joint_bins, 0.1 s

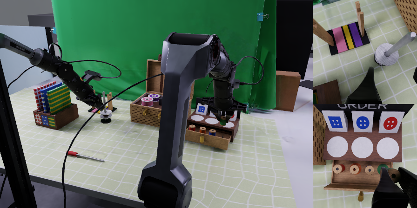R joints -9 105 -73 4 35 -6, 442 -369 105, 45 -5 -89, -12 -99 0, 22. L joints -22 105 -65 3 20 -3, 421 131 89, 53 -20 -82, -37 -93 -1, 65. Camera -370 -413 490, 87 31 -39, 34 -94 0

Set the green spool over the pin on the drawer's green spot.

128 130 130 129 124 127 0 128 128 128 128 128 128 167
